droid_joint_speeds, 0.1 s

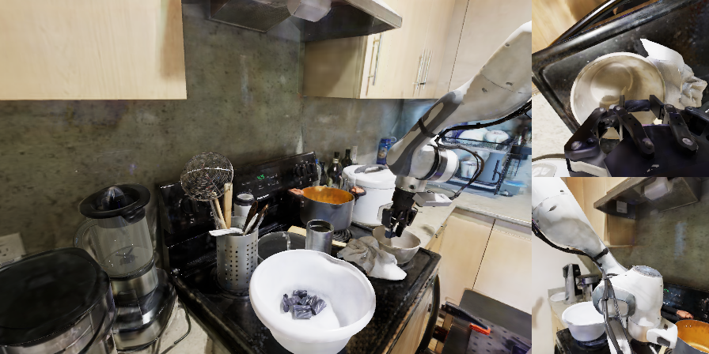R joints 10 7 -40 -144 24 147 -28, 411 -222 94, 7 9 -99, 38 92 11, 39. Camera 192 677 548, 64 -71 -31, -74 -68 3

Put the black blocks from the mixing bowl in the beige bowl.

[-0.17, 0.26, 0.18, 0.09, 0.39, 0.07, -0.33, 1.00]
